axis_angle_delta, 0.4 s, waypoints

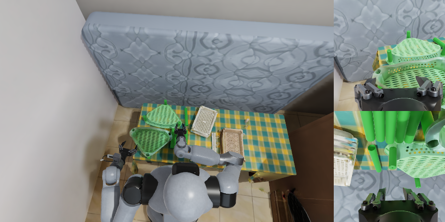R 480 -28 176, 84 0 -55, 1 100 1, 39. L 304 331 219, 80 -20 -56, -25 -97 -1, 90. Camera -3 55 1390, 44 2 -90, 3 -100 -1

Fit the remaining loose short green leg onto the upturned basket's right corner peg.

done
